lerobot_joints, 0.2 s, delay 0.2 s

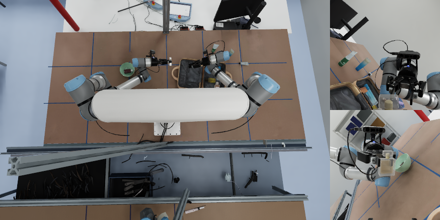R joints 54 -61 67 39 141 82, 464 -207 257, -10 94 -33, 67 -18 -72, 55. L joints -38 -137 -60 -207 -115 -76, 503 -32 274, 9 -99 -15, -62 -17 76, 32. Camera -175 29 1620, 18 0 -98, -3 -100 0
{"right_j1.pos": 53.8, "right_j2.pos": -61.2, "right_j3.pos": 67.4, "right_j4.pos": 39.1, "right_j5.pos": 141.1, "right_j6.pos": 82.2, "right_grip.pos": 62, "left_j1.pos": -38.3, "left_j2.pos": -136.6, "left_j3.pos": -59.9, "left_j4.pos": -206.6, "left_j5.pos": -114.6, "left_j6.pos": -75.5, "left_grip.pos": 36}

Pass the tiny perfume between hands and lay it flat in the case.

{"right_j1.pos": 53.3, "right_j2.pos": -51.2, "right_j3.pos": 55.4, "right_j4.pos": 55.3, "right_j5.pos": 139.9, "right_j6.pos": 87.8, "right_grip.pos": 63, "left_j1.pos": -37.3, "left_j2.pos": -147.5, "left_j3.pos": -44.9, "left_j4.pos": -221.3, "left_j5.pos": -115.2, "left_j6.pos": -73.1, "left_grip.pos": 1}
